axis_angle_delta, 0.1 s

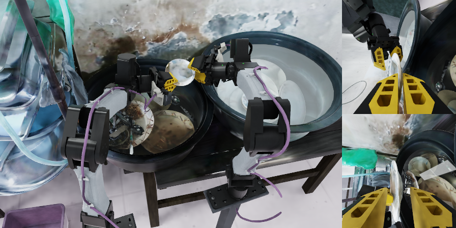R 364 -198 266, 66 66 -34, -7 -40 -91, 39. L 339 -119 256, -1 -98 -19, -18 19 -96, 4. Camera -362 129 945, 62 -21 -76, -32 -95 0

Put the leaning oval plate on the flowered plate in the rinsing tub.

right position: 0.0 0.0 0.0; rotation: -0.18 0.33 -0.93 0.1; gripper: 3.9
left rotation: 0.45 -0.16 0.88 0.1; gripper: 0.0
